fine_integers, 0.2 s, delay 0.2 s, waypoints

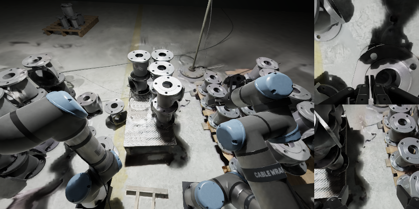R 369 -356 626, 48 2 -88, 2 -100 -2, 87. L 419 579 254, -1 0 -100, -6 100 0, 6. Camera -52 -43 1112, 64 1 -77, 5 -100 3
36932,-35619,62554,-30227,-228,-7772,8742,41911,57932,25362,915,-31341,21,619

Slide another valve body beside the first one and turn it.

36933,-35618,62557,-30227,-228,-7772,8744,38183,51686,26288,-7812,-30375,-3,680
